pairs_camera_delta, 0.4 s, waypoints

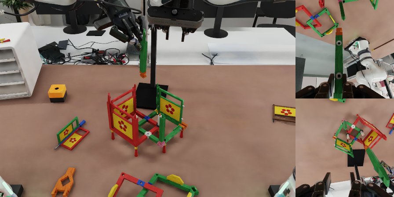R 78 -180 733, 4 45 89, -98 -14 11, 36. L -21 -170 806, 54 84 -5, 75 -46 47, 16. Camera 817, 1 -81 -59

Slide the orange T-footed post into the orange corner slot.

R: position x=-17 y=+41 z=+12 rotation rx=+17.4 ry=-21.2 rz=-15.8 grip=-1 | L: position x=+1 y=-1 z=-2 rotation rx=+0.1 ry=+0.2 rz=+0.0 grip=-15
